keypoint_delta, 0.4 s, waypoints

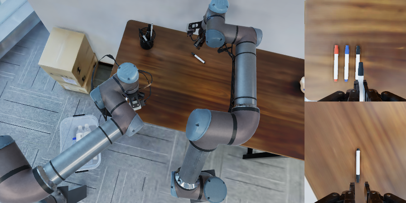R 306 1008 627, -1 100 1, -66 0 -75, 19. L -52 1021 326, 0 100 0, 98 0 -20, 9. Camera 1854, 5 96 29, 100 -5 0

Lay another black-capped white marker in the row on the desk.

R500500500503500503497500496 L528500506492499500509499498
